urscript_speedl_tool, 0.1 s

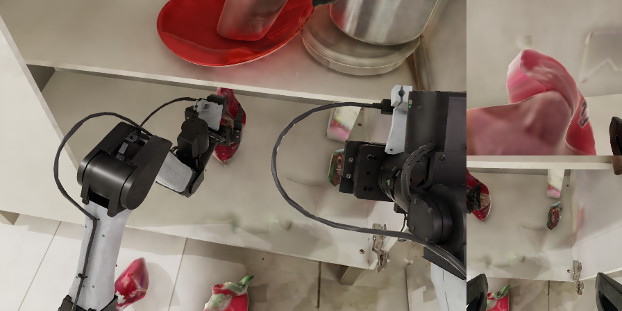R 206 430 301, 9 70 71, 99 0 -12, 81. L -29 712 662, 33 8 94, 95 -1 -33, 98. Camera 1031, 0 81 59, 100 0 0

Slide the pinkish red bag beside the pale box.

speedl(in_tool([0.000, 0.000, 0.000, 0.00, 0.00, 0.00]), a=5) # right
rq_move(42) # right
speedl(in_tool([-0.004, 0.000, 0.002, 0.00, 0.00, 0.00]), a=5) # left
rq_move(0) # left
